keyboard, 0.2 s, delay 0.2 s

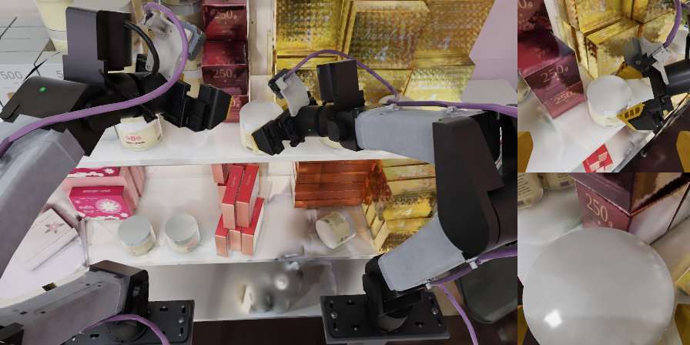R 27 501 588, -68 48 56, 63 -2 78, 92. L -91 351 491, 56 43 71, 79 -1 -61, 92. Camera 567, 0 75 67, 100 0 0

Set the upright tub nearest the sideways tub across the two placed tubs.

R> a4 f1 w3 q1
